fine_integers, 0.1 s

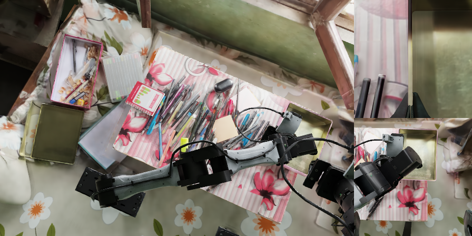R 270 -269 398, 45 3 -89, 2 -100 -2, 98. L 413 -201 36, 56 -1 -83, -3 -100 0, 2. Camera 111 49 1126, 18 8 -98, 40 -92 0
27016,-26914,39794,-30351,-310,-7236,9820,41269,-20117,3633,29977,-397,9193,247

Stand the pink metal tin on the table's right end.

27017,-26909,39794,-30349,-312,-7236,9820,41246,-20111,3627,29988,-416,9187,2808
